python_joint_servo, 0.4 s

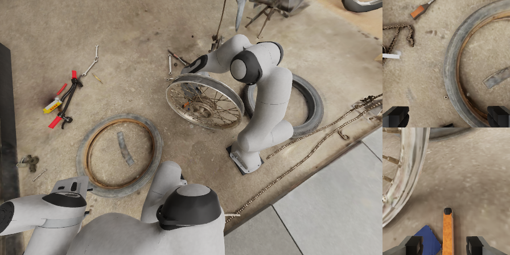R joints -11 32 20 -121 31 137 -70, 511 -109 66, -23 50 -84, 97 15 -18, 41. L joints 45 -40 23 -159 16 119 32, 121 566 300, 0 -2 -100, 93 -38 1, 78. Camera -20 132 961, 33 -16 -93, -47 -88 -1
right.servo_j([-0.186, 0.566, 0.352, -2.118, 0.548, 2.385, -1.214])
right.gripper.move(0.041)
left.servo_j([0.791, -0.690, 0.396, -2.770, 0.279, 2.083, 0.564])
left.gripper.move(0.078)

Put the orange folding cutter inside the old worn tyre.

right.servo_j([-0.204, 0.583, 0.376, -2.135, 0.578, 2.422, -1.277])
right.gripper.move(0.043)
left.servo_j([0.811, -0.705, 0.395, -2.772, 0.289, 2.061, 0.551])
